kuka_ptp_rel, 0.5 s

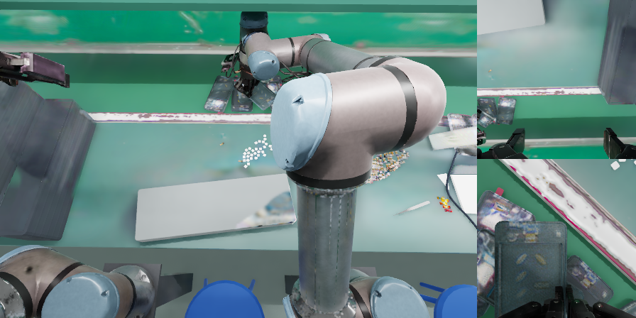R joints 102 -48 78 -121 -89 -30, 687 -28 34, 1 2 -100, -67 74 0, 5. L joints 71 -126 112 -102 -81 -14, 376 361 431, 47 0 -88, 3 100 2, 88. Camera 69 1 764, 42 1 -91, 1 -100 0

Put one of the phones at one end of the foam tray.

R: PTP_REL {A1 2.15, A2 -14.90, A3 21.25, A4 -5.83, A5 -0.55, A6 14.48}
R: GRIP(0.0)
